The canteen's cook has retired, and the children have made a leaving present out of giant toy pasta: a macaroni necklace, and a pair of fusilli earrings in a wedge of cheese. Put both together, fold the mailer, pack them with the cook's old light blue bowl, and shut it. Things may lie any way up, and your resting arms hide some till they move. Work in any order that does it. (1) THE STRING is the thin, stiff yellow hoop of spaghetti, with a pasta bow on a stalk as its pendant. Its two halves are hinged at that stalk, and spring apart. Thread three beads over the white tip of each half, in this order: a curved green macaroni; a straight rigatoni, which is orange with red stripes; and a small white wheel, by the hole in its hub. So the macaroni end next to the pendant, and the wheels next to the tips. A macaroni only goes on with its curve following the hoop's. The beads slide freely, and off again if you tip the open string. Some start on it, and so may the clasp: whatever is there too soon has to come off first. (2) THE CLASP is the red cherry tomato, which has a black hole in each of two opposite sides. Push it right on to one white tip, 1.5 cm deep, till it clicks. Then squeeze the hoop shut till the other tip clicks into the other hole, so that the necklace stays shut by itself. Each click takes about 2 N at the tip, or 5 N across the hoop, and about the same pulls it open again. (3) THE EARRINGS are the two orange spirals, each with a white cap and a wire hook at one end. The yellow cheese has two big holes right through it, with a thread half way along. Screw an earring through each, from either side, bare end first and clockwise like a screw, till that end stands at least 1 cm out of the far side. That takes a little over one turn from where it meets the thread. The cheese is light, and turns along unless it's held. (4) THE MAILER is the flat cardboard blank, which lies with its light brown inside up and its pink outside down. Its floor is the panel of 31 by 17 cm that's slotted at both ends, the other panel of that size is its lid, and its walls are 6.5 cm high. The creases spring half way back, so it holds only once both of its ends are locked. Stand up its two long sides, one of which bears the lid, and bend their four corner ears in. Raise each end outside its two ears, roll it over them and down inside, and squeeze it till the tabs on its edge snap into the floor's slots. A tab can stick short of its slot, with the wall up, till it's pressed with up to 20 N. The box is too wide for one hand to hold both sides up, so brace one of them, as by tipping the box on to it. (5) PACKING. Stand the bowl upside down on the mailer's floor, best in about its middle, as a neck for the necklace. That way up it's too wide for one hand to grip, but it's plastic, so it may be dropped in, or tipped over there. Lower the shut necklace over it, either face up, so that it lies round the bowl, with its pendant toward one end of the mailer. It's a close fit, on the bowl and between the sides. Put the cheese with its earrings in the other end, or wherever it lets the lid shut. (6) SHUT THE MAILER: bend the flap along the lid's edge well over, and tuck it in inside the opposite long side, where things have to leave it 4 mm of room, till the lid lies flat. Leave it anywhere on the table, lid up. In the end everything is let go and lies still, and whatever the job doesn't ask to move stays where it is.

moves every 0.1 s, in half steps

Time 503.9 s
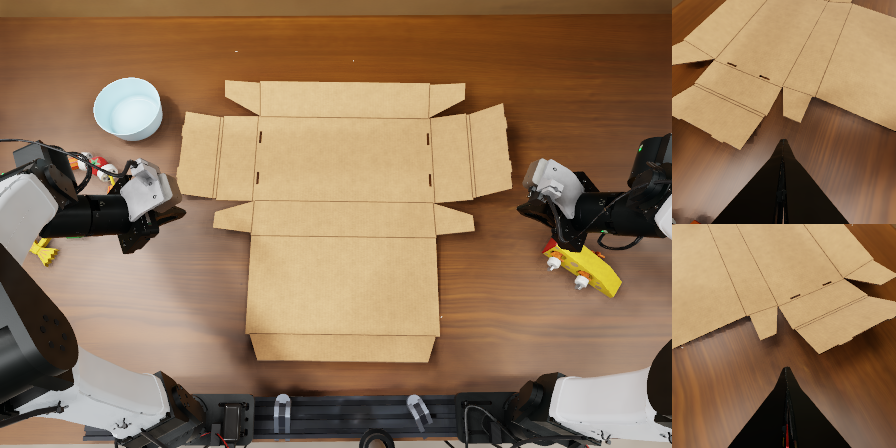C572 R573676311447579530545496589000 L440680311562573527541499409000

R467534490498492517500
R469530489498494517500
R470526487498494515500
R474522486495494514500
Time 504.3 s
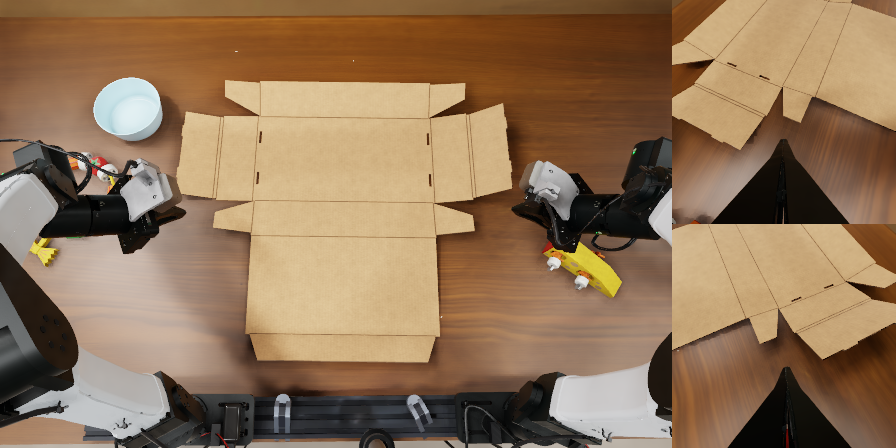C572 R572678312444577531545496589000 L440680311562573527541499409000

R476520487495494512500
R476520487495496512500
R477518489497496511500
R481516488496496509500
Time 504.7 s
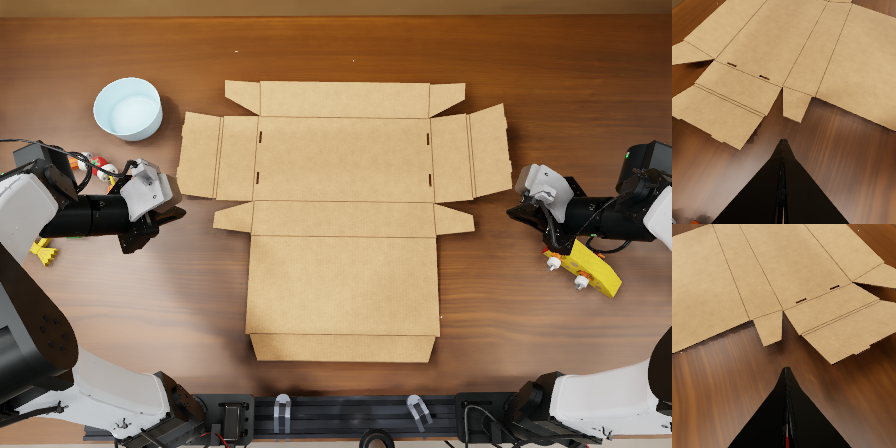C572 R570680311441576529543499590000 L440680311562573527541499409000

R488508493497498505500
R495504497
hold
hold
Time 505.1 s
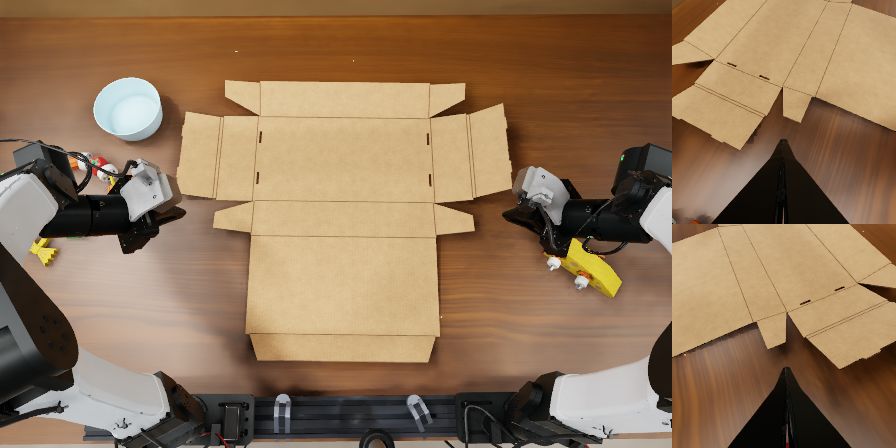C572 R569680310440575528543501590000 L440680311562573527541499409000

hold
R500526502 L502526501
R499552502 L505550503
R491566498 L512566499
R486564495 L519576493490500494500
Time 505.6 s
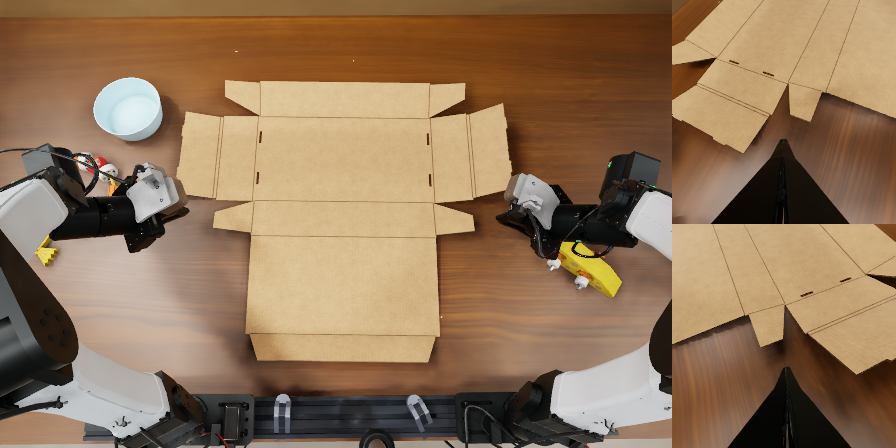C572 R568689311440575529542498591000 L440686314561573531540505409000

R481550497 L528572489488500493500
R474542496494504501500 L534562488488500493500
R464524495494504501500 L544542487488498493500
R455512494492504502500 L550526488488498493500
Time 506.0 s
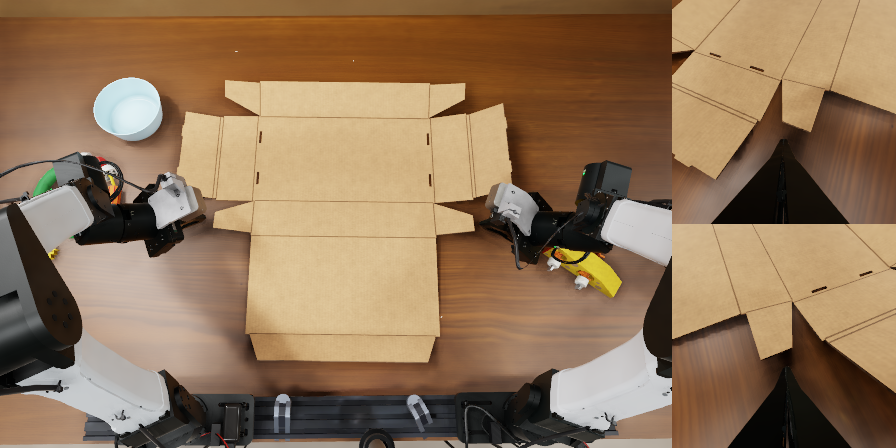C572 R564695311440574529541497591000 L444693314561573530539505408000

R454498497492506502500 L552512487488496495500
R457488502494508501500 L551500491490494494500
R467470506498508499500 L542480496493494496500
R474454511500508498500 L534466498495494497500
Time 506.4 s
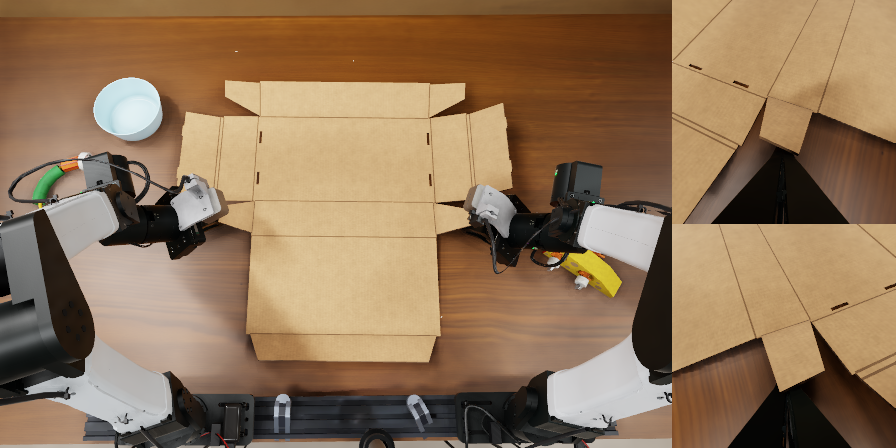C572 R555694310438574526540501592000 L454693312563573527538502408000

R476450512501508496500 L531462501495494497500
R474454511501508496500 L534466498495496497500
R469458510499508496500 L540472496493496498500
R467460508497510497500 L542474494491496498500
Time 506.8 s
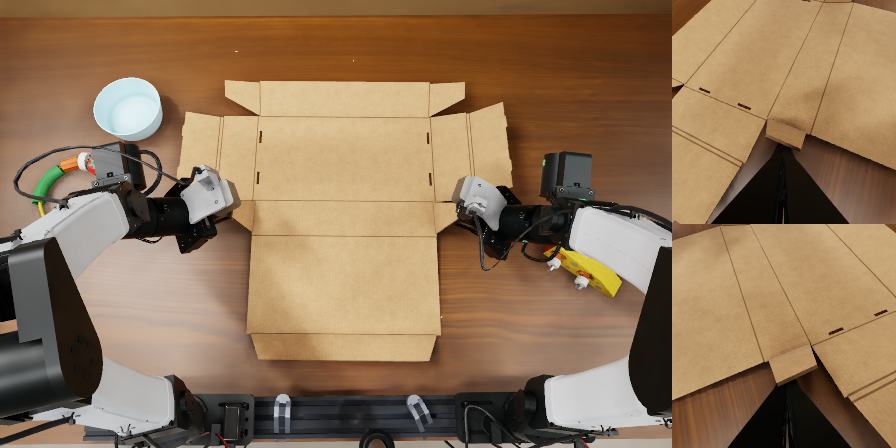C572 R548688311438574527539499592000 L460686313563573528538503407000

R477466508497510497500 L532482494491494498500
R487472507500510498500 L521488495491494498500
R524440513500510498514 L484458500491492498514
R553406516497510497506 L452422506491492498506
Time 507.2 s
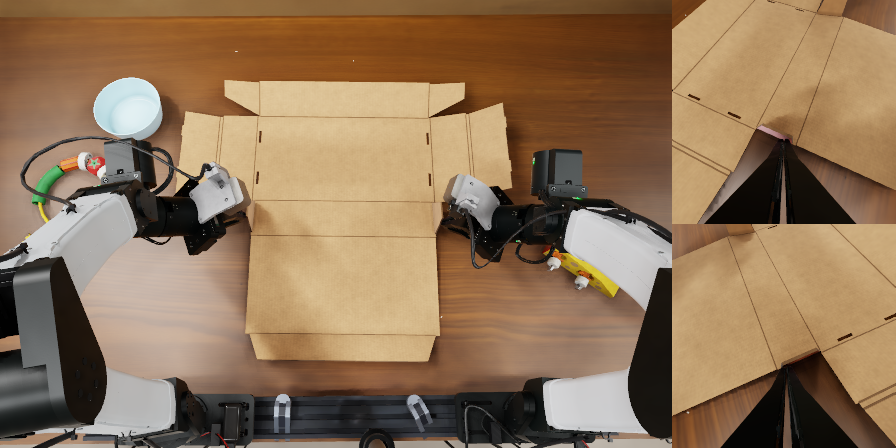C572 R545686309438575523541505591004 L464683311563573524539497408003

R558404562503518497500 L445420553496484499500
R551418607510528500500 L452438596504476499500
R534450588502526501505 L470470579495476497505
R530478579487534505509 L478498571480468493509
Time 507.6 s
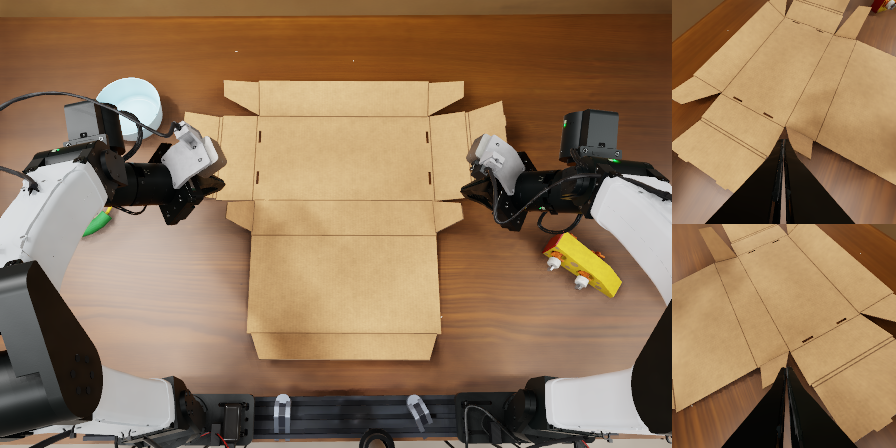C572 R551674318440575528548505588004 L457671320561573530547497412003

R529486585481540505508 L480506577473462490508
R529484575483536504500 L484506570476468494500
R530484579480540503507 L485506574476466494507
R530484587480542503507 L485504582473462492507
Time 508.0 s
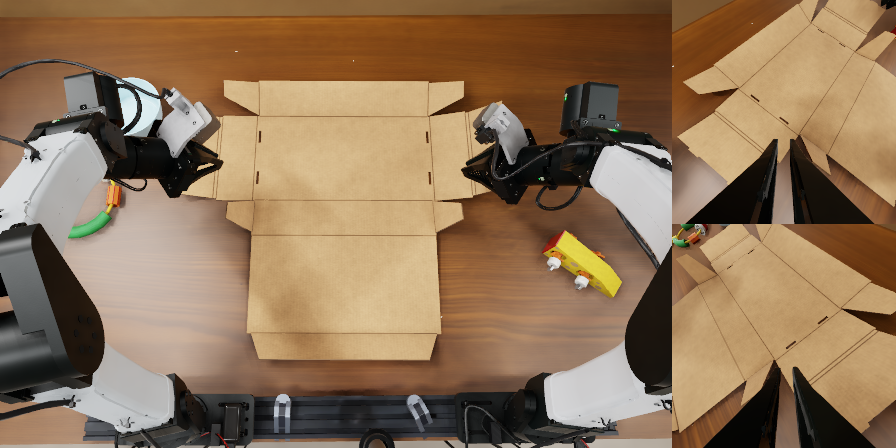C572 R553674330441575530561518577016 L455671333559574532561485422015

R529486577484538500500 L487506571476466494500
R529488577482540502506 L487510571474466494506
R529486585480542503506 L486510578471462493506
R525486576482538502500 L486512569476468494500
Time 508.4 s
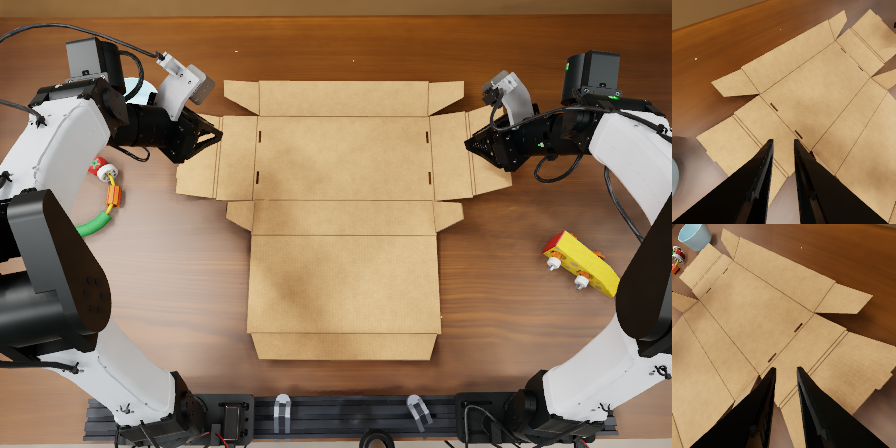C572 R556674342444577532573527563023 L453670345556575534572476435022

R525486578482538500506 L485512572474464494506
R523484585480540501506 L484512578472462495506
R521486577484536500500 L487512571478468495500
R523488575484538502506 L486516569476466496507
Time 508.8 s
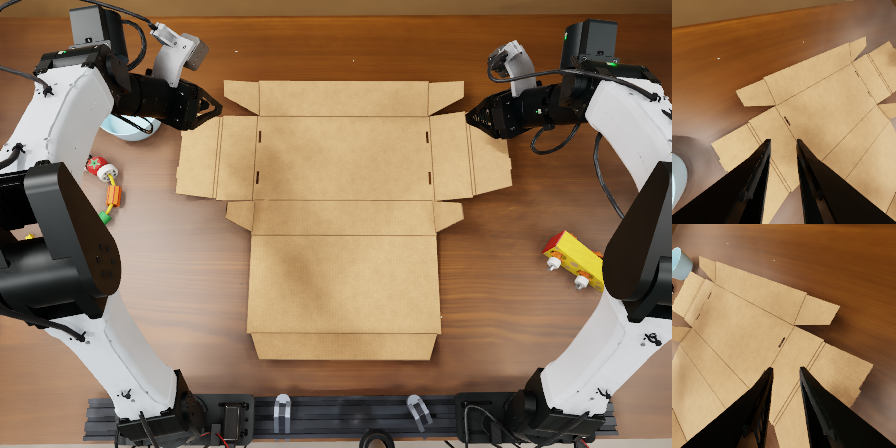C572 R558673353447578533580533550029 L452669355554577535579469448027

R522488573484536502506 L485518565476466494507
R523486575486536501500 L484518570478468495500
R519488553489526499500 L489520546483476496500
R517488545491524498506 L489520540485478498506
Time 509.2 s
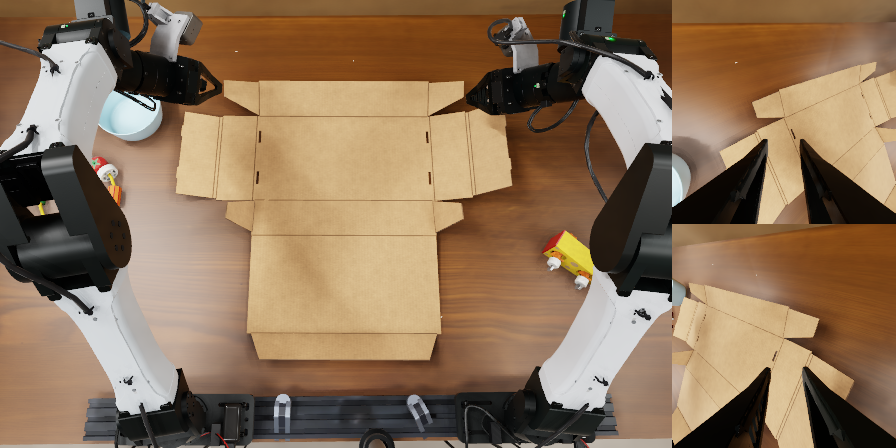C572 R560673362449580533585540534035 L451669365551578536585461463035

R517488543493522498506 L490518535485480498506
R517488543493522498500 L491518537485482499500
R516490539493520496500 L490522533485484499500
R515488535495516495500 L491524529488486501500
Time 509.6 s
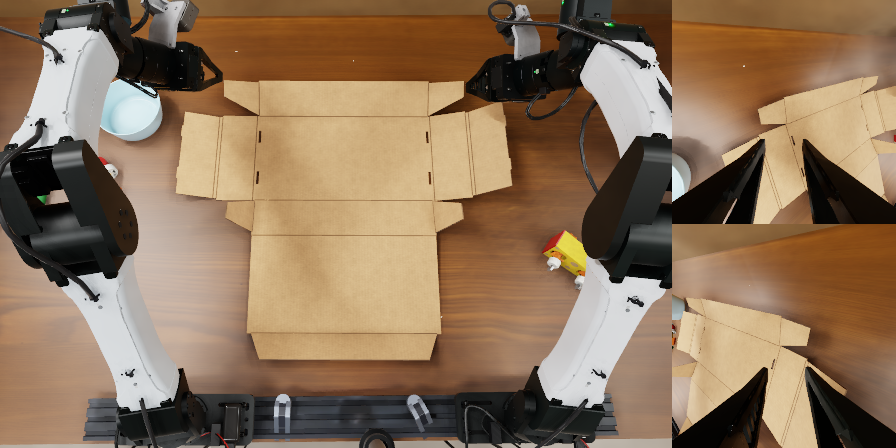C572 R560673366451581533587543526039 L450668369550579536586459471039

R514488534497516495500 L490524527490488500500
R516488531497514497500 L492522525490488500500
R516490531497514497500 L492522525490490500500
R515492529499514496500 L491524523490490500500
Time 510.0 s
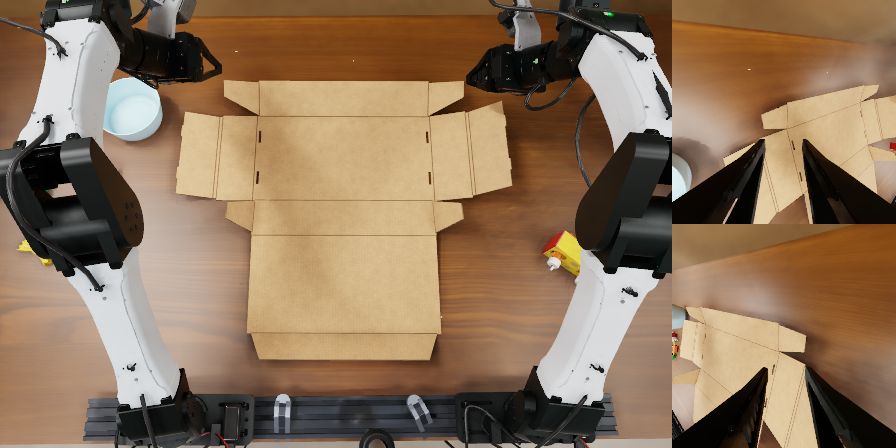C572 R561673370451581532587544520039 L450668372549580536587457477039

R514492521501510494500 L492526516492492502500
R514490517501508494500 L494526510494494501500
R512488516502506493500 L496526507494496501500
R512490514502506493500 L496526507
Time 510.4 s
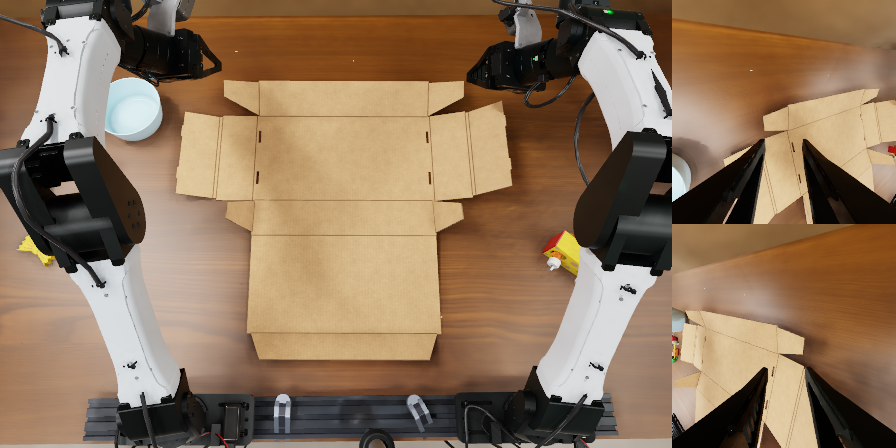C572 R561673371452581533588545519039 L449668373548580536588456479039

R512490514502506493500 L494524508
R512490514502506493500 L495522503
R511492510501506496500 L496514501
R507498504 L498504500
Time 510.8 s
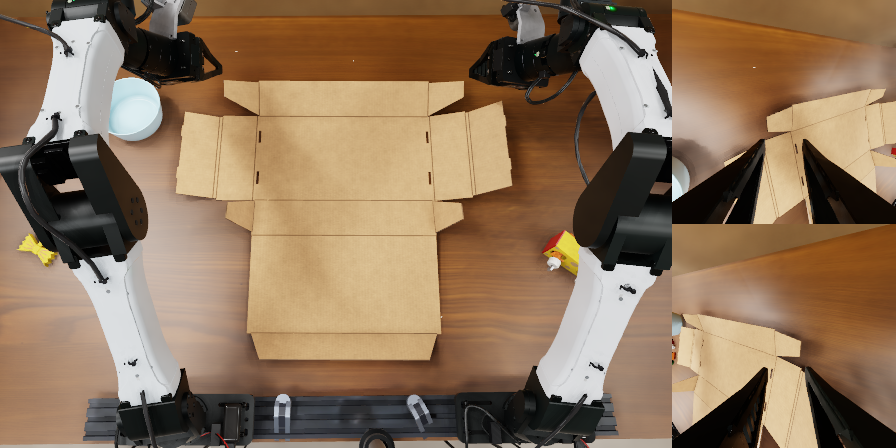C572 R562672372454582534589542517039 L449671374547581534588457481039

R504500501
hold
hold
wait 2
R499530504 L499528502
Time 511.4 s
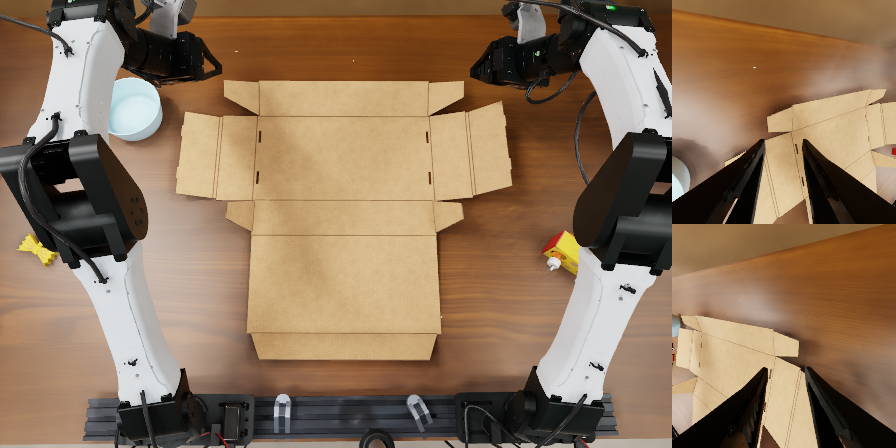C572 R563672372455582535589542516039 L449671374547581535588457481039

R498558509500498500500 L499558504
R496582509 L499584502
R493600498492496500500 L502604491489498499500
R489594497492496500500 L507596494489498499500
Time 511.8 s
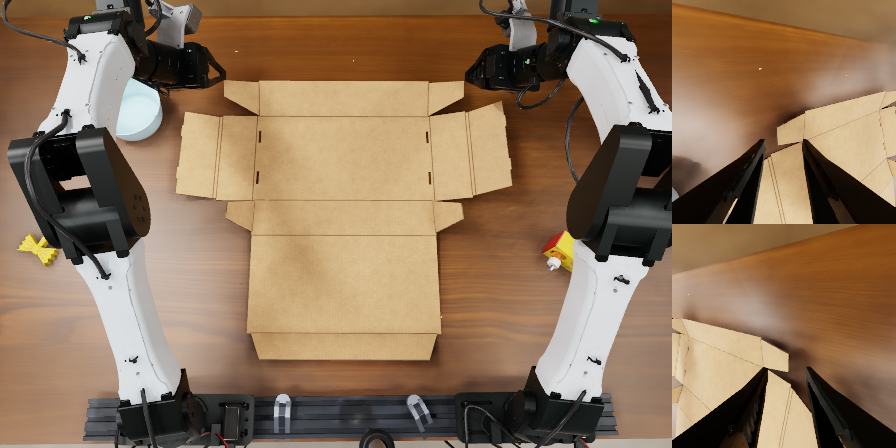C572 R563682376455582536589541517039 L448681377547580537588458480039

R484580502494496501500 L512578499491500498500
R468550497 L530546497
R457528492 L546524495
R448506488 L555502491
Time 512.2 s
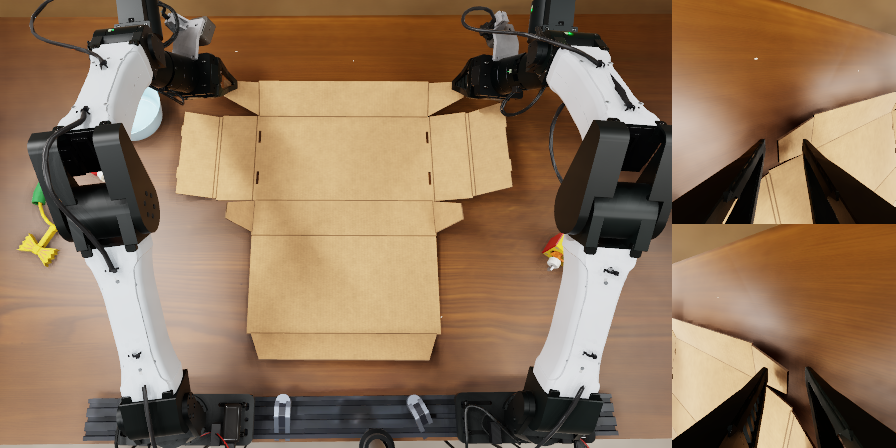C572 R559689378455582535589542518039 L452688378547581536588457481039

R447500484 L555494482
R458488481496502501492 L546478478498498500496
R469476483498504500492 L538454480
R478468485500502500485 L541432484506496501500
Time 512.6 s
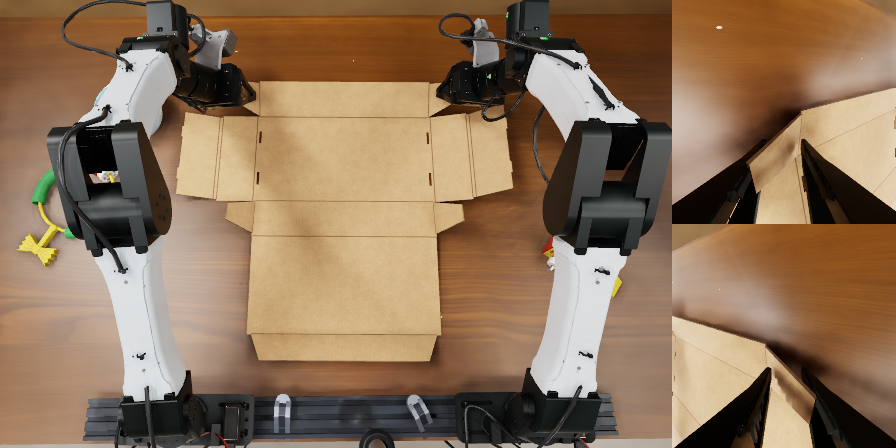C572 R552692375455583532589542517032 L460692375547583531588456483036

R481458490504502501488 L545418489508498500500
R486454495506500501484 L551426490508498498504
R492458494506500501489 L552438487506498499500
R495462495506500501485 L527426477
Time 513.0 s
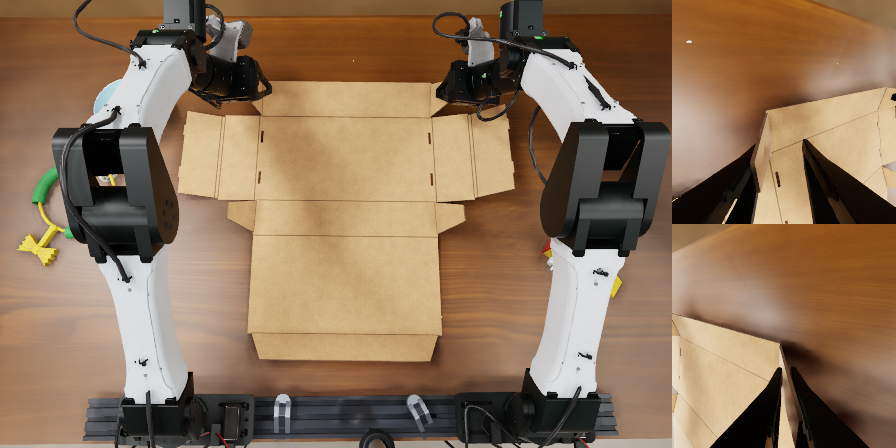C572 R549690375454583531589543516007 L469686374547582532588457482039

R499466494506500501490 L504406468506500499500
R499466494506500499500 L489384462508500500500
R497466495508498498500 L486398475510500500500
R498468499506498501500 L493420479516514504506
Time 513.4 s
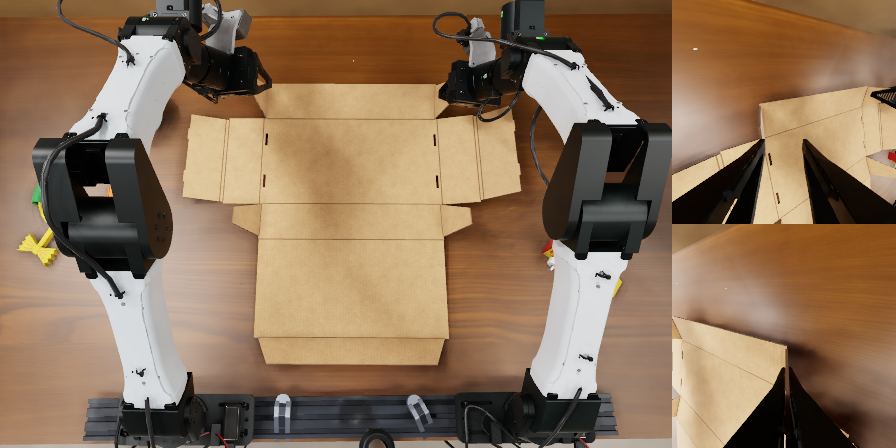C572 R549689374455583532589542515003 L470674370547582533588457482041

R496474501506498501499 L500446475515528513506
R497480497516500498499 L507464478521540518508
R498488490525502494499 L514462488528546520505
R498492482529506491499 L521462495532548521507
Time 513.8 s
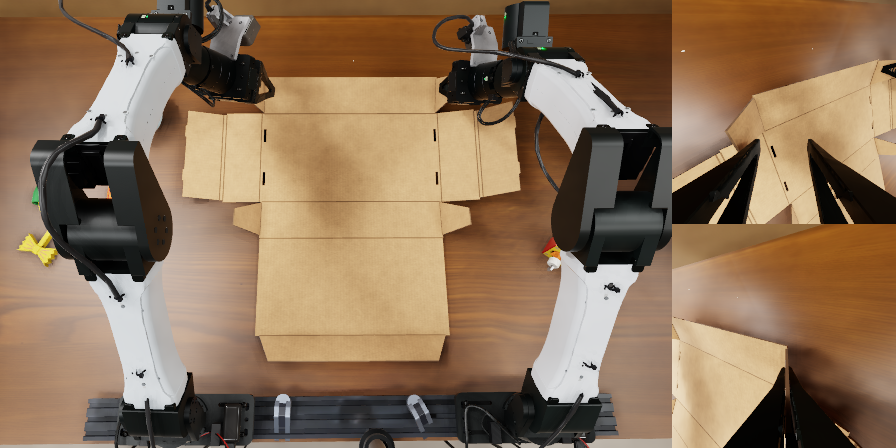C572 R549685374456579543590539521003 L471674366546584527587464466050

R499496478526508489499 L526464496532550523505
R500502475524510488499 L524466496532550523508
R502508475524510488499 L520466497530550523506
R504512476524512488499 L518470498530550523508
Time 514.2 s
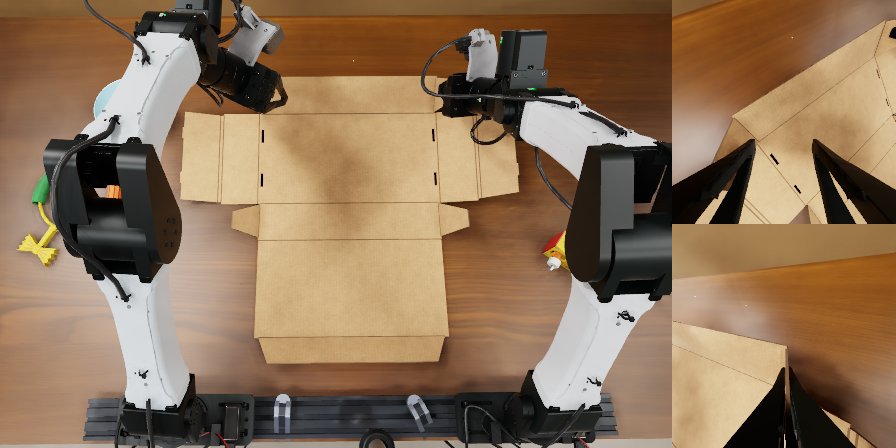C572 R548682371462570560592529525003 L475674364544586525579477443060

R504514474524512488499 L518472500530550523505
R504516474524514490499 L519480495529550524507
R504518474524514490499 L521482495526550522506
R506522474522514490499 L519484495526550522508
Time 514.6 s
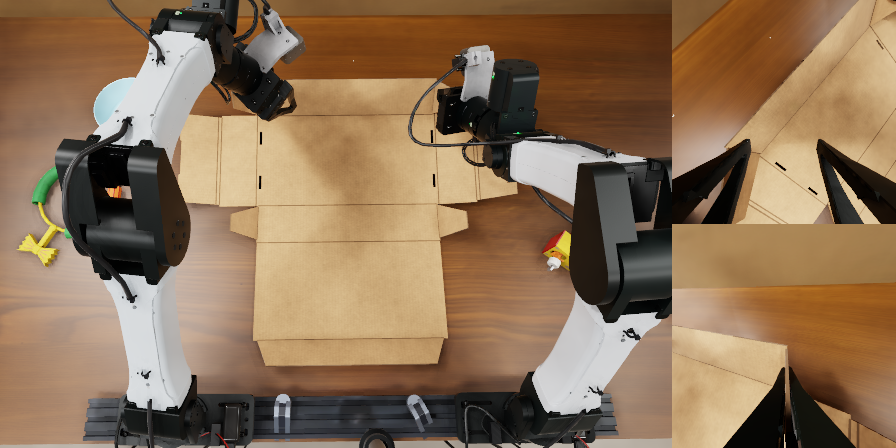C572 R547681368467557575594519527003 L479675363541588524564491424069

R506524474522516490499 L520486497526550522506
R506526476523514492499 L519490495526550522507
R506528476523514494499 L519492495524550523505
R508534475521512495499 L519494495524550523508
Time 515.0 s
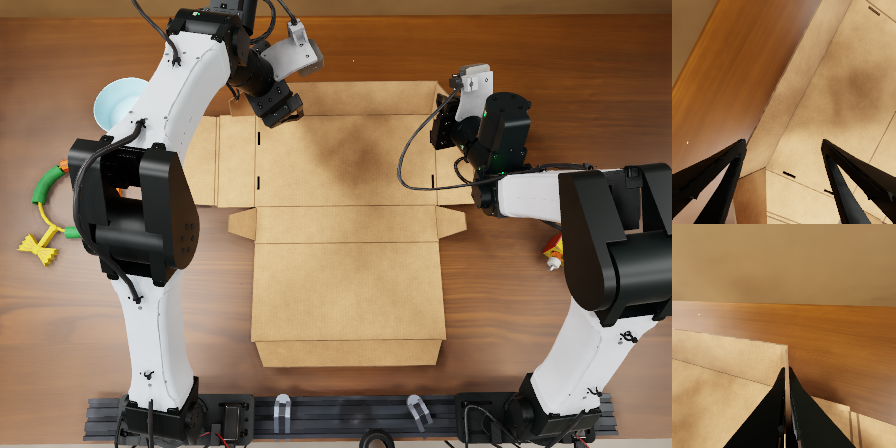C572 R546678365472540587596511526003 L483675362537590524545506411079

R511544477519512495499 L519494495525550525506
R510556483507510496499 L519496493522548523507
R511566487493510496499 L517496494519544520505
R510562491487508497499 L512496497516536517500
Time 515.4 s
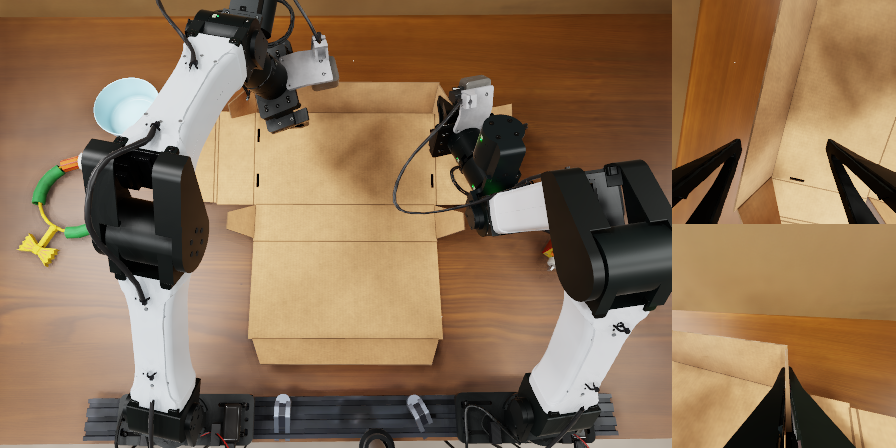C572 R546677363475530592597508524003 L486676360533591524523517404087

R509556494487506497499 L510496498516534517506
R509556494487504497499 L512498497516534517506
R509556494487504497499 L514500497516534517500
R507546494489504497499 L508498498513524511500
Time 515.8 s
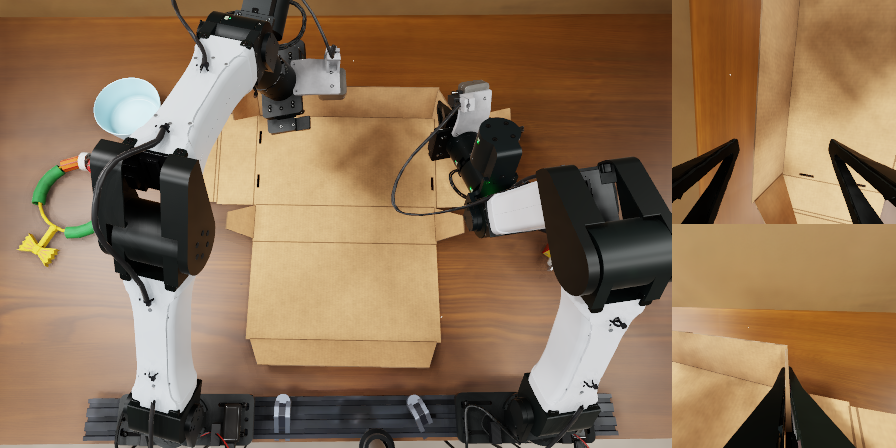C572 R546681363477533591597509522003 L488676360531592526506525403092

R505528495493502498499 L501498496508516506500
R501514498 L497500495503508503500
R501510498 L497500495503506503500
R501508498 L496500493
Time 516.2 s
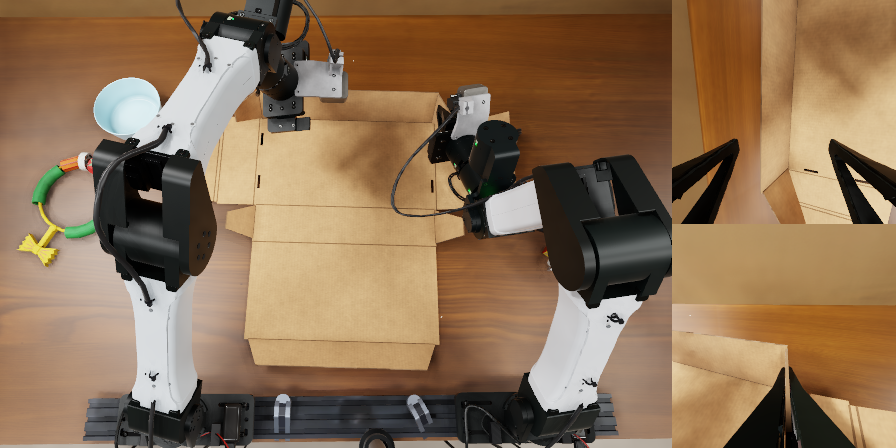C572 R547683363477535591597509521003 L489676361530592526502527404092

R501504498 L496500493
L498498492
L499490496
L500486500
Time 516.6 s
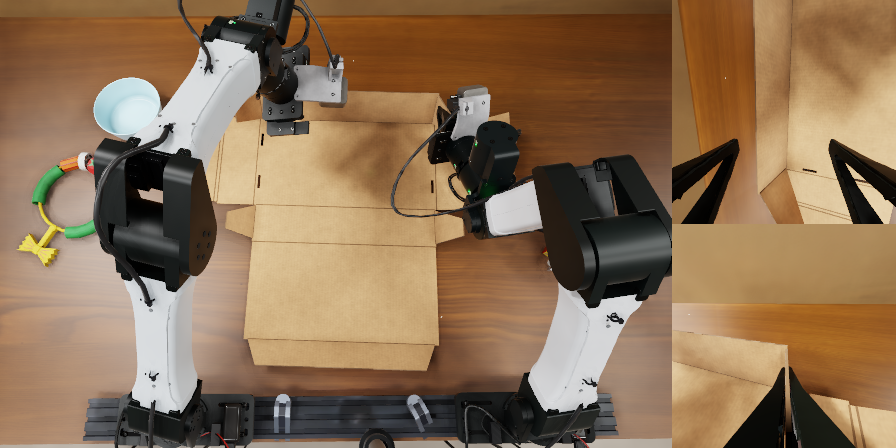C572 R547684362478535591597509520003 L488678360529592525500526404092

L500486500
L500484500
L500486500
L500488502
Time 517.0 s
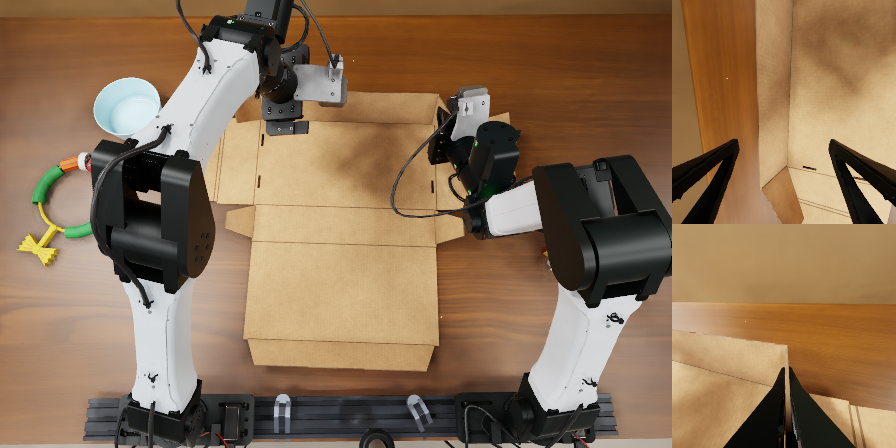C572 R547684362478535591597509521003 L488677360529592526500527404092

L500494502
hold
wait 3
L514522499500502500500
L524540498500504500500
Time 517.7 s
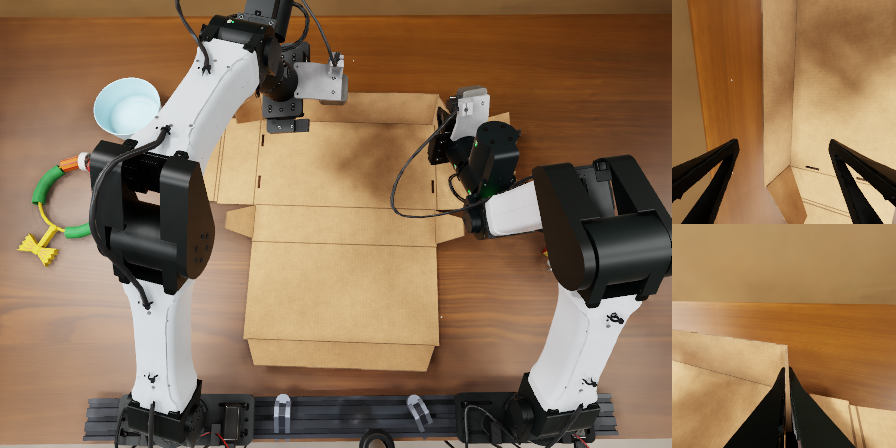C572 R547684362478535591597508521003 L489676361530591528500530404092

L529550491496506501500
L520558491492504502500
L508564498492502502500
L500572500490500502500
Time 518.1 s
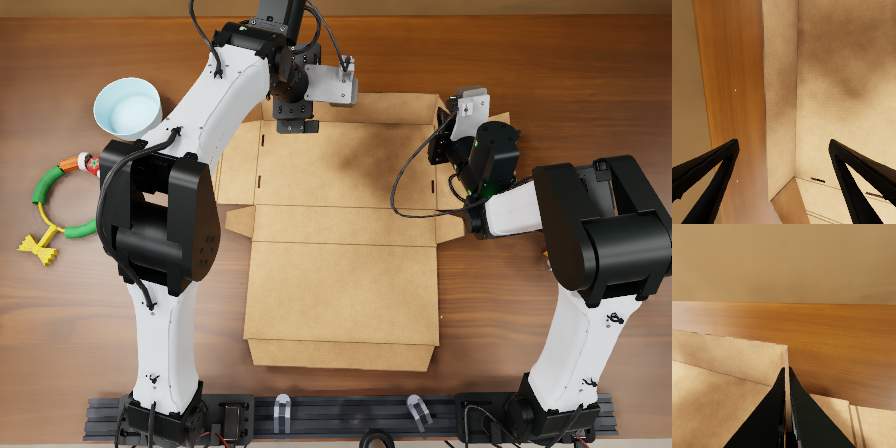C572 R547684362478535591597508521003 L493677362532590531498533406092

L496574493488500503500
L496576491486500503500
L496570493488500503500
L497570495488500503500
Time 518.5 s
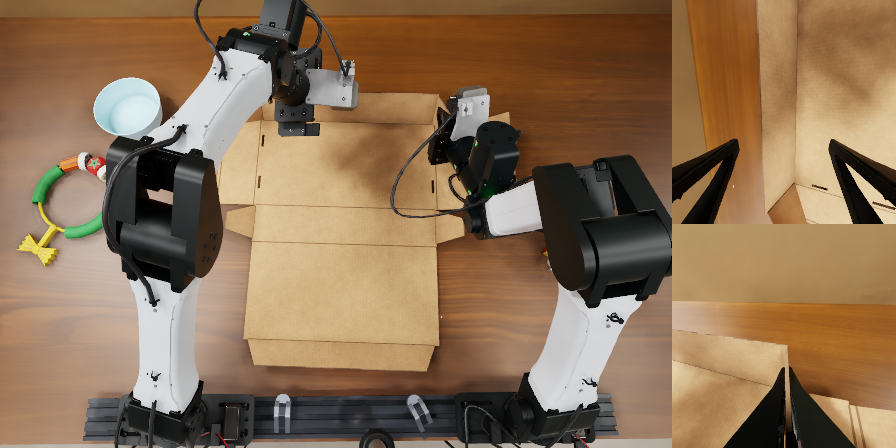C572 R547684362478535591597508521003 L493681362532590530498533406092

L495572495488500503500
L495572495488500503500
L494570493488500503500
L494562491486500503500
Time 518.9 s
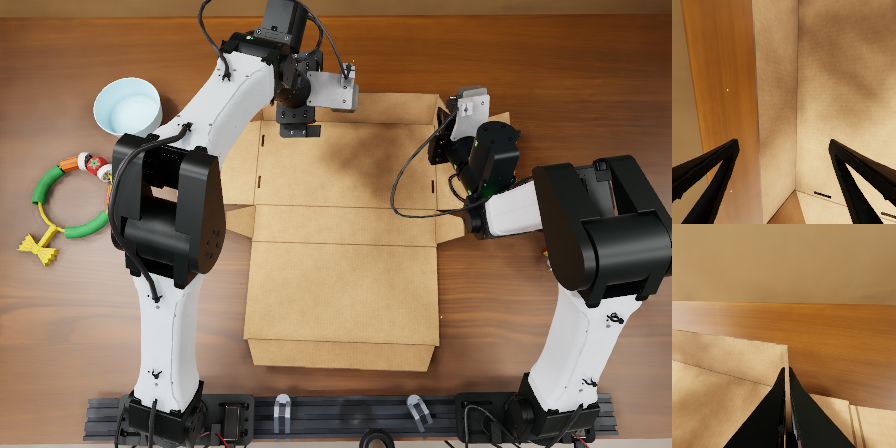C572 R547684362478535591597508521003 L493684363531590530497533406092

L493558489488500503500
L494554491488498503500
L494550491488498501500
L494550491488498501500
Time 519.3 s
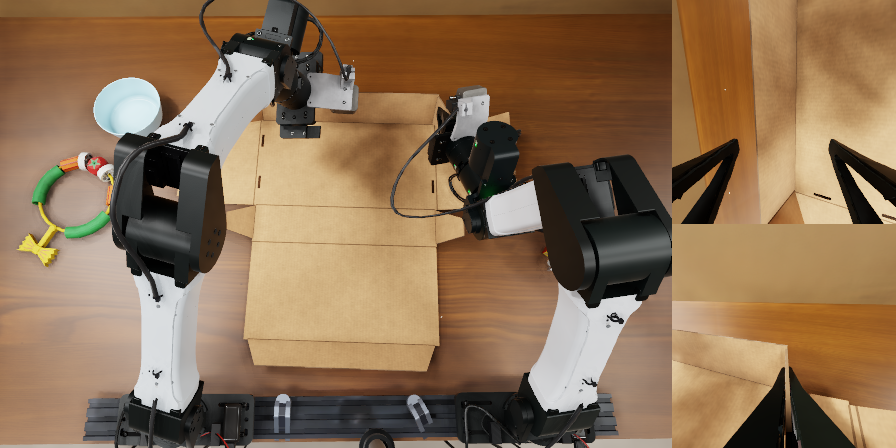C572 R547684362478535591597508521003 L493685363531590529497532405092

L494550491488498501500
L494542493490498500500
L495522495
L498504499
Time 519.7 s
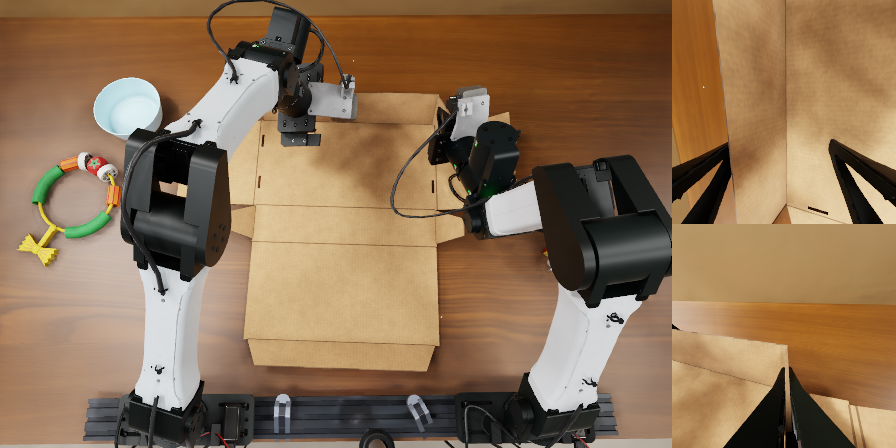C572 R547684362478535591597508521003 L493691362530592526497528404092

hold
hold
L501498498500500500477
L501500498500500500477
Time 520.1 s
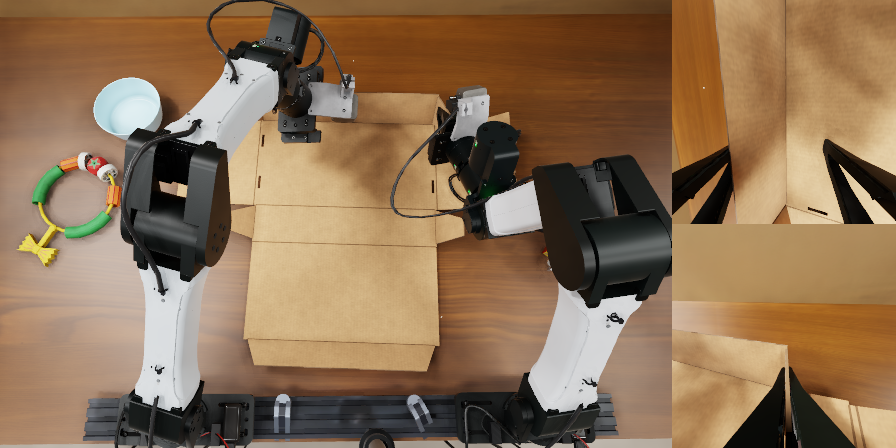C572 R547684362478535591597508521003 L493691362531592525497528404081

L500500498500500500466
L498500499500500500476
R499496504 L499500496500500500466
R499494504 L499500496500500500476
